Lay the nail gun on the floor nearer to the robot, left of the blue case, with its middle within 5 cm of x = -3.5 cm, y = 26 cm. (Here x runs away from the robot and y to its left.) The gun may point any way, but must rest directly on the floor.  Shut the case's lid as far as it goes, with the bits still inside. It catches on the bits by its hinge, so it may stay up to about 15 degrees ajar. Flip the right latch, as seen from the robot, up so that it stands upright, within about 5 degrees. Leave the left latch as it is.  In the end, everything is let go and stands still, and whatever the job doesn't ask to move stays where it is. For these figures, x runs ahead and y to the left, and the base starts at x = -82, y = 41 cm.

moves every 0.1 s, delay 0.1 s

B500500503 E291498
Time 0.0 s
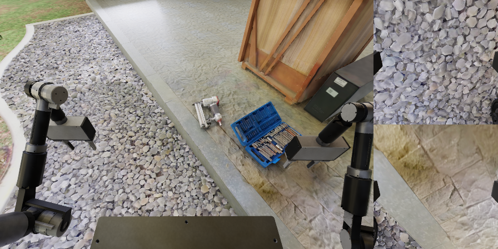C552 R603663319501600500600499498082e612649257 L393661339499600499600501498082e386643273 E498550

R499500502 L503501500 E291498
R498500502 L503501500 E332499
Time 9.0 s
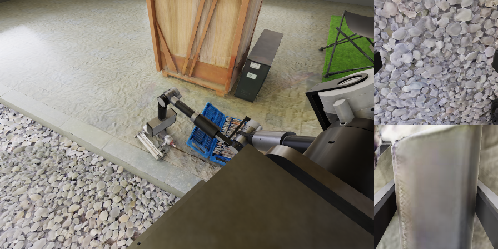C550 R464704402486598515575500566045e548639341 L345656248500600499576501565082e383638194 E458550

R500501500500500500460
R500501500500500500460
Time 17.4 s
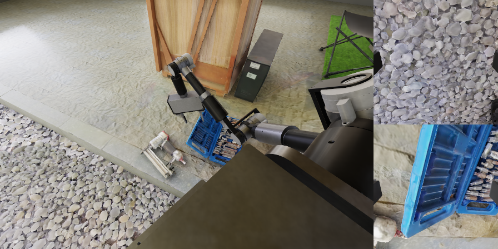C550 R512668397533594493593467483079e550633351 L345656248500600499576501565082e383638194 E458550

R514481504498518493500e492486514
R505492502499506497500e496494506
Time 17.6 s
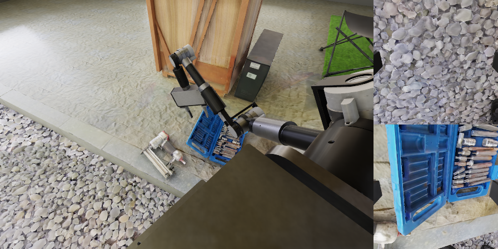C550 R517662399538591485585459467079e547629355 L345656248500600499576501565082e383638194 E458550

hold
hold
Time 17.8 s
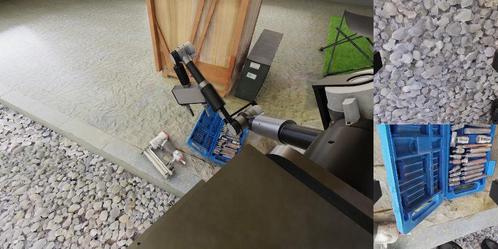C550 R517661399539591483583458464079e547628356 L345656248500600499576501565082e383638194 E458550

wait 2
R499506500
R498512500
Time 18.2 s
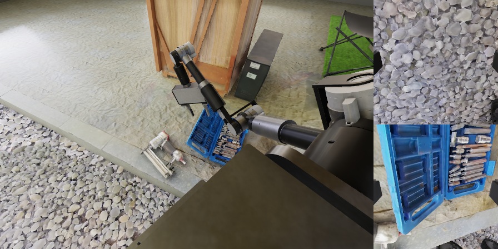C550 R517661399539591483583458464079e547628356 L345656248500600499576501565082e383638194 E458550

R498515500
R499514500
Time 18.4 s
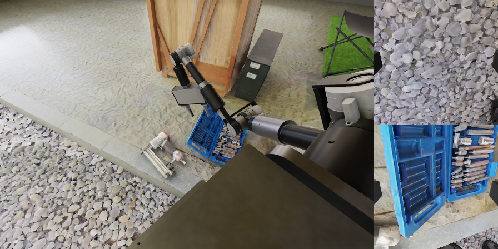C550 R517663400539591483583458464079e547629355 L345656248500600499576501565082e383638194 E458550

R499513500
R499513500500499500500
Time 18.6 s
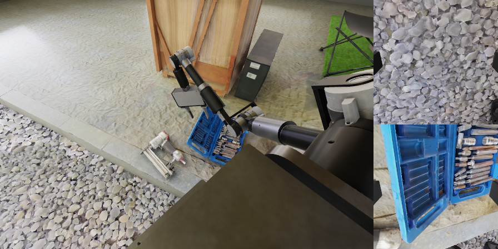C550 R517666400539591483583458464079e547629354 L345656248500600499576501565082e383638194 E458550

R498514499
R498514499
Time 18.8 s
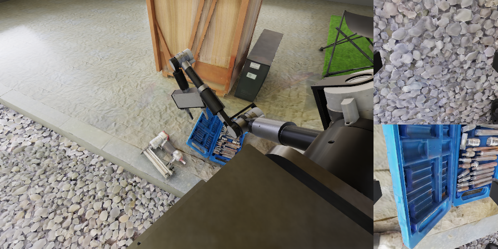C550 R516669400539591484583458464079e547630354 L345656248500600499576501565082e383638194 E458550

R499514500
R500514500
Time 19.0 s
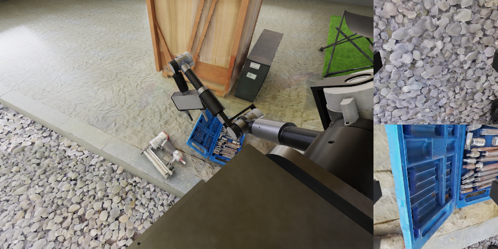C550 R516672400539591484583458465079e547631353 L345656248500600499576501565082e383638194 E458550

R500514499
R500513499
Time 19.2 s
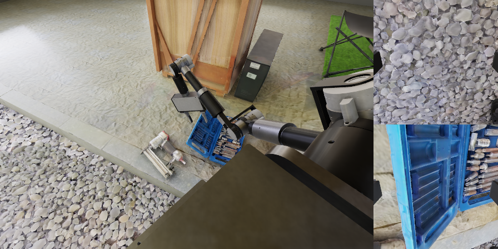C550 R516675400539591484583458465079e547631352 L345656248500600499576501565082e383638194 E458550

R501513499
R501514499
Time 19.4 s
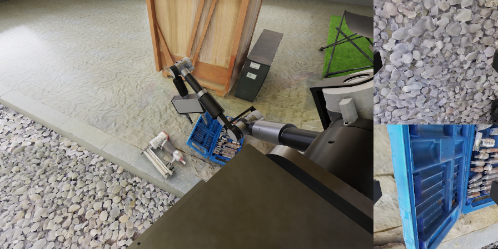C550 R516678400539591484583458465079e547632351 L345656248500600499576501565082e383638194 E458550

R501514499
R500513499
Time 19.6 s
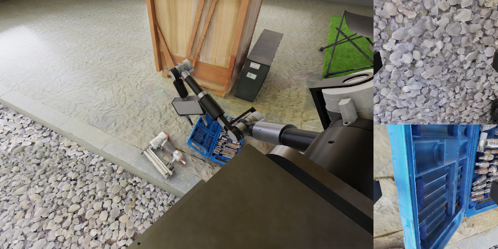C550 R516681400539591484583458465079e547633351 L345656248500600499576501565082e383638194 E458550

R505509498
R510504496
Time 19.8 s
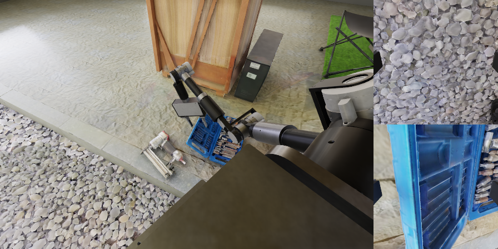C550 R516683400539591484583458465079e548633350 L345656248500600499576501565082e383638194 E458550

R511498495
R511494496
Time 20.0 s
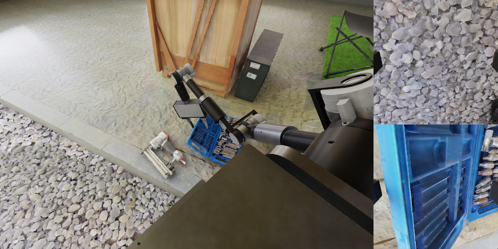C550 R518684399539591484583458464079e549634349 L345656248500600499576501566082e383638194 E458550

R511492496
R507495497
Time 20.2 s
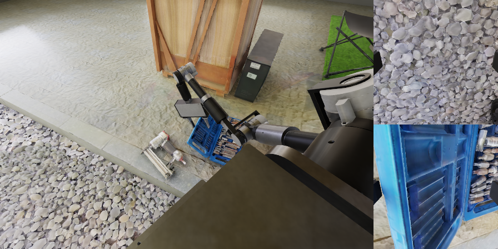C550 R520682398538591484584459464079e551635349 L345656248500600499575501566082e383638194 E458550

R506494498
R508491497
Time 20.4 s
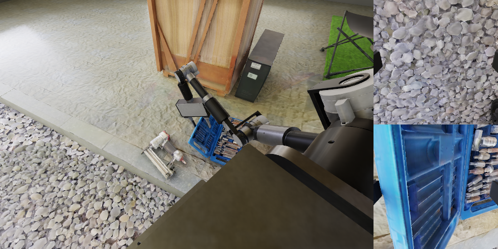C550 R521681397538591484584459464079e552635348 L345656248500600499576501565082e383638194 E458550

R509489497
R506493498
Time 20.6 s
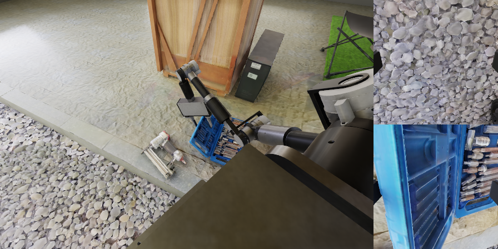C550 R522679397538591484584459464079e553636349 L345656248500600499576501565082e383638194 E458550

R506494498
R508491497
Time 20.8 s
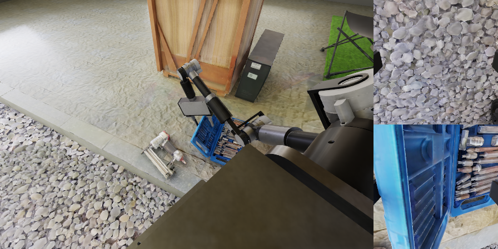C550 R524677396538591484584458464079e555636349 L345656248500600499576501566082e383638194 E458550

R509490497
R506494498
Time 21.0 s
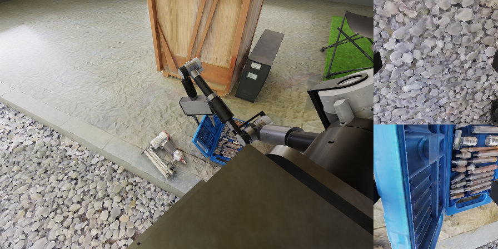C550 R526675395539591484584458464079e556636349 L345656248500600499576501565082e383638194 E458550

R507495498500499501500
R510494496
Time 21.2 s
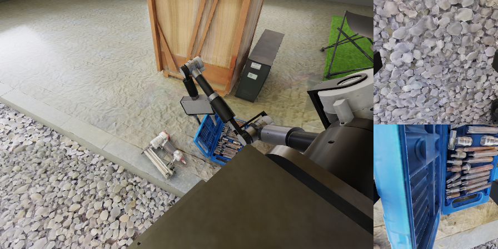C550 R527673395538591484584458465079e557636349 L345656248500600499576501566082e383638194 E458550

R513494495501500501500
R508497497
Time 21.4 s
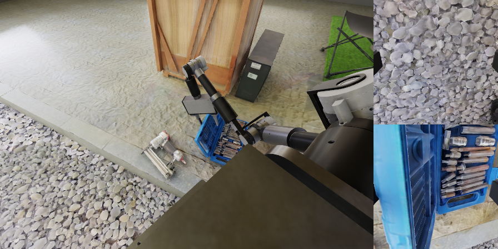C550 R529672394538591484584459465079e559637348 L345656248500600499576501566082e383638194 E458550

R508498497501500502500
R511497496
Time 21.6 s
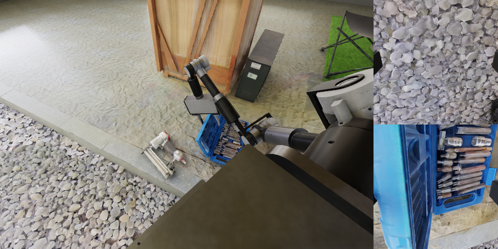C550 R531671393537592485585460465079e561638348 L345656248500600499576501566082e383638194 E458550

R514498495501500502500
R509499497
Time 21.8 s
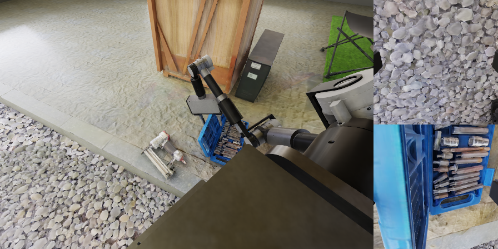C550 R533671392535592485585462464079e564638347 L345656248500600499576501566082e383638194 E458550

R509500496500500502500
R511500495501500503500
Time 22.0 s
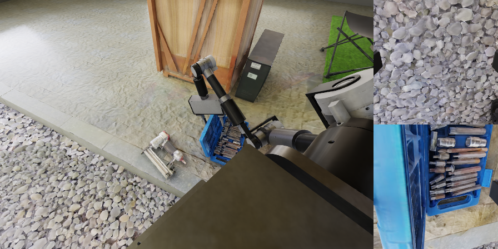C550 R535670392534593486586463464079e566639346 L345656248500600499576501566082e383638194 E458550

R514500495
R510500496500500501500
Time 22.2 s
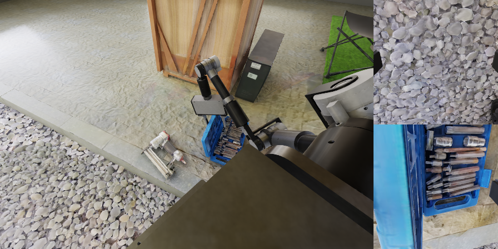C550 R538670390532594487587465464079e569640345 L345656248500600499576501566082e383638194 E458550

R509501496501500502500
R512502495501500503500
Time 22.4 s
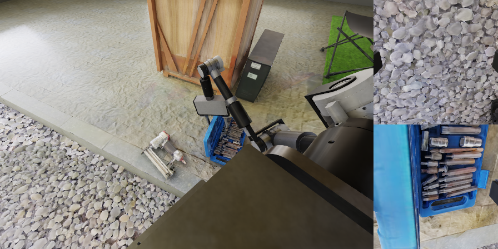C550 R539670390531594487587467464079e571641343 L345656248500600499576501566082e383638194 E458550

R514502495501500503500
R510501497
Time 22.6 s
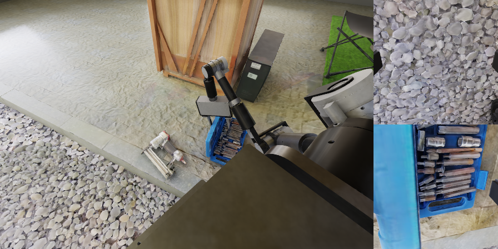C550 R542671389529595488588469463079e574642342 L345656248500600499576501566082e383638194 E458550

R510502496501500501500
R511502495501500502500
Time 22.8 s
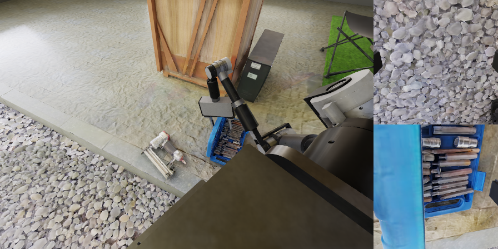C550 R544671388528595488588470463079e576642340 L345656248500600499576501566082e383638194 E458550

R514502494501500502500
R510502496
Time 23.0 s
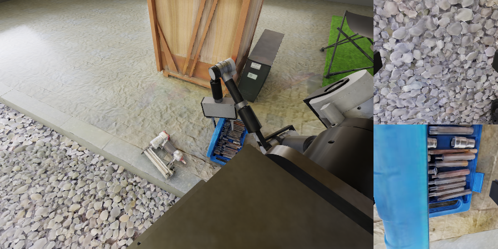C550 R546671387526596490589472463079e579643339 L345656248500600499576501566082e383638194 E458550

R509502496500500501500
R511503495500500502500
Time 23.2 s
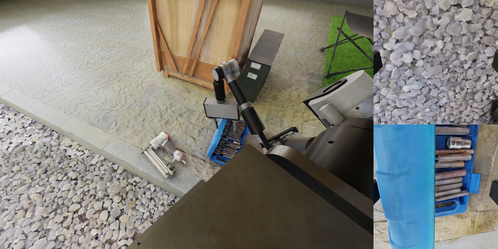C550 R548671386525596490589473463079e581643337 L345656248500600499576501566082e383638194 E458550

R514503495501500502500
R509502496
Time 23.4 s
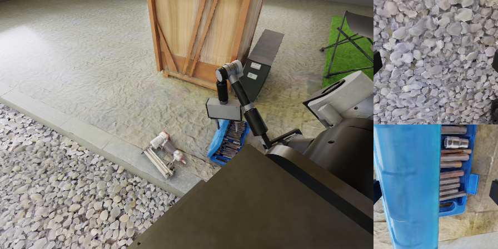C550 R551672385523597490589475463079e583644336 L345656248500600499576501566082e383638194 E458550

R509503496500500501500
R511505495500500502500
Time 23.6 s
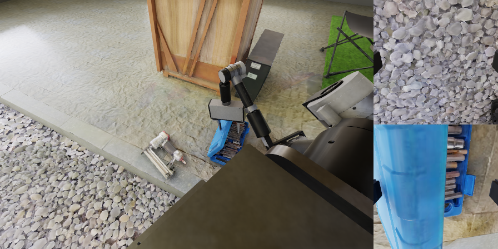C550 R552672385523597490589475463079e585644334 L345656248500600499576501566082e383638194 E458550

R513505495501500502500
R509504496
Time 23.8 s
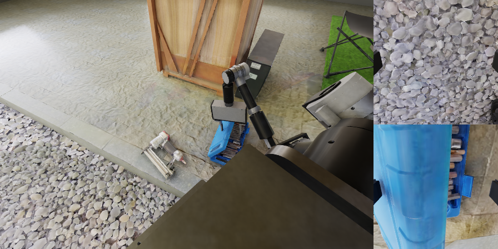C550 R555673383521597491590477462079e588645332 L345656248500600499576501566082e383638194 E458550

R509505496500500501500
R511506496501500502500
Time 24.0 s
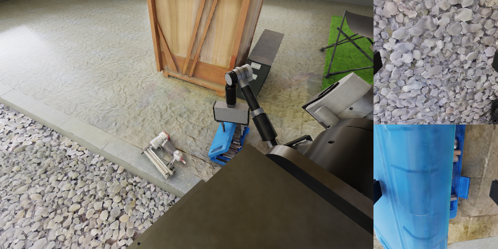C550 R557674383520598491590478462079e590645330 L345656248500600499576501566082e383638194 E458550

R512507495501500502500
R508505496
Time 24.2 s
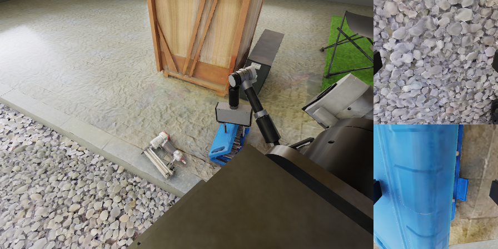C550 R559675382519598492590480462079e593645328 L345656248500600499576501566082e383638194 E458550

R508505496
R510507496500500501500
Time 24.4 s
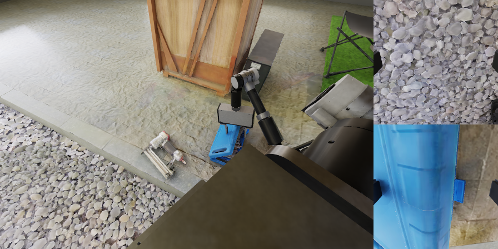C550 R561676381518598492590480462079e594646325 L345656248500600499576501566082e383638194 E458550

R511509495500500502500
R508506496
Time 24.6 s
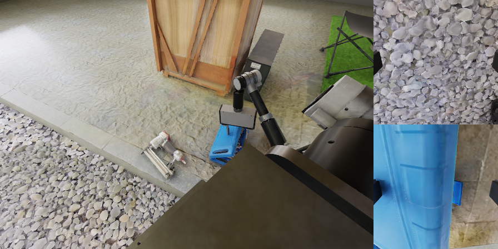C550 R563678380517598492591481462079e596646323 L345656248500600499576501566082e383638194 E458550

R508506497
R508509497
